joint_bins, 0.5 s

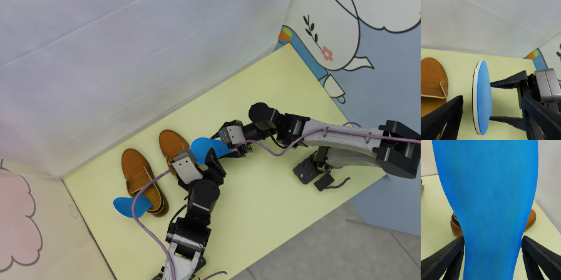R joints 32 72 32 10 -36 -18, 239 -40 170, 27 87 -41, 95 -31 -2, 60. L joints -58 69 57 -22 -15 -47, 237 21 259, 65 -53 -54, -26 -83 50, 61. Camera 160 53 1051, 13 -10 -99, -60 -80 0

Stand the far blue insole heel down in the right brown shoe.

128 127 127 130 129 129 160 128 128 128 128 128 128 171
